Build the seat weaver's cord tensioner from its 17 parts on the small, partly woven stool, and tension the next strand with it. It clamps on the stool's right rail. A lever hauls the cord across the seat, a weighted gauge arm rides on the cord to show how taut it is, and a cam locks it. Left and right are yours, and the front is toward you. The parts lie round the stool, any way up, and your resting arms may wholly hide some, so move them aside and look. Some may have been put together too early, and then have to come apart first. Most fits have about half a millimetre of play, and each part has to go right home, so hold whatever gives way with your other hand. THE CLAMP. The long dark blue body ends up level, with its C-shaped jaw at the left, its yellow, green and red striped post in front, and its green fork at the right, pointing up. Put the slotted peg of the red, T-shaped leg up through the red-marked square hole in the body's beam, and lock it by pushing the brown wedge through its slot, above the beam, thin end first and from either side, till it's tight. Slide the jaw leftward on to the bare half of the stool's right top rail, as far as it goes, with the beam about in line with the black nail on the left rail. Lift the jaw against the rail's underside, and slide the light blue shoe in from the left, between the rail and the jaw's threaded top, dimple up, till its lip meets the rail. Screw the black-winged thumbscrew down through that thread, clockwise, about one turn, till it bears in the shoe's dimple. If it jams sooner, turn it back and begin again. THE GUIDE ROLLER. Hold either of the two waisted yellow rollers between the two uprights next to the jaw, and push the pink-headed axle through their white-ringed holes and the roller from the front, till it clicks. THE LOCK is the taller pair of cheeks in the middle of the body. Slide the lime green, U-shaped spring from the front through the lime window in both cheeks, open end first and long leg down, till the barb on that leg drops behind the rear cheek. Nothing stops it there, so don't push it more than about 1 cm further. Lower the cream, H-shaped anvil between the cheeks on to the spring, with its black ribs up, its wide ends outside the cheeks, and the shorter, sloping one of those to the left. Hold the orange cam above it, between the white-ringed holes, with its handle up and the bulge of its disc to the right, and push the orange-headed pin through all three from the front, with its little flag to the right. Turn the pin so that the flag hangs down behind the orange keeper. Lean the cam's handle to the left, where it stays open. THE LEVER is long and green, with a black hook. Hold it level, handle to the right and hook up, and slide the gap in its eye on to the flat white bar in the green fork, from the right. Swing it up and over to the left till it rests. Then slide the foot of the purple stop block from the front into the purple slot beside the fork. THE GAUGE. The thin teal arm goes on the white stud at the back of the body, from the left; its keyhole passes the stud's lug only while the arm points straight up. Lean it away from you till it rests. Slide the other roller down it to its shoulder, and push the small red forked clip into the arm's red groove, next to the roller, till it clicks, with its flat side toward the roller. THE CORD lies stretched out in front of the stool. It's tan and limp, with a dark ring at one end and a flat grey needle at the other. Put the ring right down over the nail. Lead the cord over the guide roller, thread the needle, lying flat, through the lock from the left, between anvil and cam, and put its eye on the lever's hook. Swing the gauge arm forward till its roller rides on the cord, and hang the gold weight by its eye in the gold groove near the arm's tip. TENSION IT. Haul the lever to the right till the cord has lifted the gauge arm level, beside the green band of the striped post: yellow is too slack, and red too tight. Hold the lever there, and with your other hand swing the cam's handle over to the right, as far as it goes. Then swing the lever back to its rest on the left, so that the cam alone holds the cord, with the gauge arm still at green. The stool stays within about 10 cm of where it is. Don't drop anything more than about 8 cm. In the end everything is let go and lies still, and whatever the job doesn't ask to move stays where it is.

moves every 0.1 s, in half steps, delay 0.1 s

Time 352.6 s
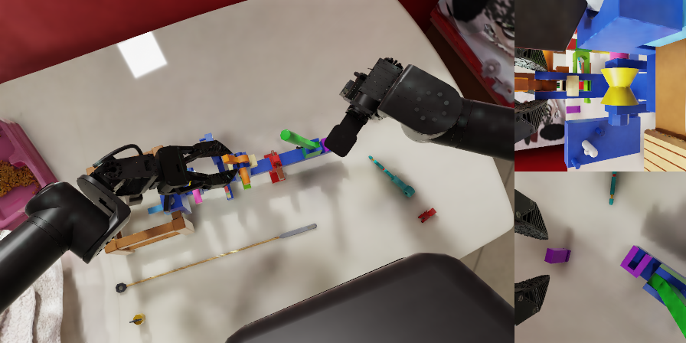C576 R559705343515594529419495558044e617617279 L488695305582551527469500595034e406616221

R530522546478528517500e485488522
R533524549479528515500e477492526
R527524547482524514500
R516516532489518511500
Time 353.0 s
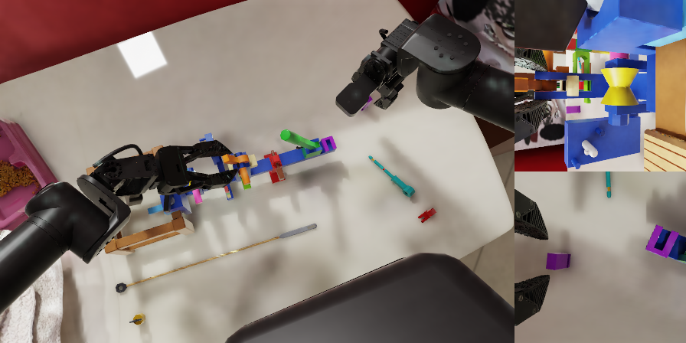C576 R566710351508599511432497573044e614616283 L488695305582551527469500595034e406616221

R507518520493512506500
R502524511493508506500
R502524511494508504500
R501518509496506505500
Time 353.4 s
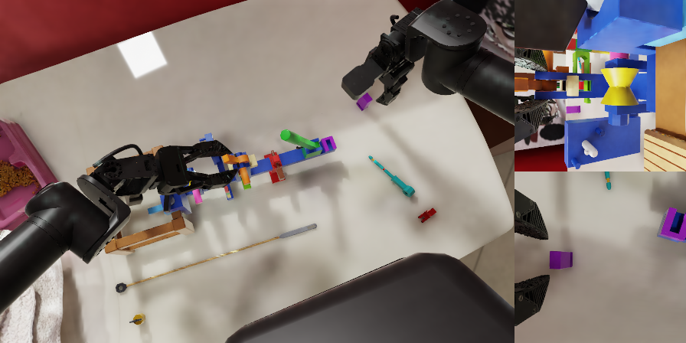C576 R568715355504600504439499579044e610617285 L488695305582551527469500595034e406616221

R497514507496504505500
R500512506
R497510507499504504500
R498512506497504503500
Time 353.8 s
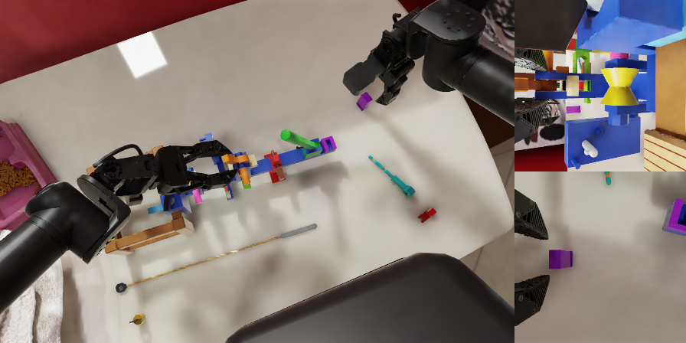C576 R569719356502600502441499581044e607618286 L488695305582551527469500595034e406616221

R502512507497504503500
R496506505
R497500503
R495498502
